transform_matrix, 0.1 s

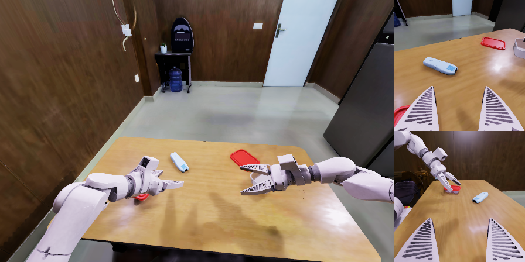R 473 -161 119, 17 91 -38, 98 -18 1, 118. L 500 151 89, 63 -42 -65, -53 -85 4, 110. Base. Camera 43 24 680, 81 2 -58, 2 -100 -1
right matrix: 0.058 0.984 0.167 0.473 0.371 -0.177 0.912 -0.161 0.927 0.009 -0.375 0.119; gripper: 0.118
left matrix: 0.568 -0.529 0.630 0.500 -0.323 -0.848 -0.421 0.151 0.757 0.036 -0.652 0.089; gripper: 0.110
base: 0.000 0.000 0.000

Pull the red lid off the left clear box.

right matrix: 0.062 0.984 0.165 0.470 0.372 -0.176 0.911 -0.161 0.926 0.005 -0.377 0.116; gripper: 0.120
left matrix: 0.623 -0.472 0.624 0.511 -0.313 -0.881 -0.354 0.198 0.717 0.025 -0.696 0.088
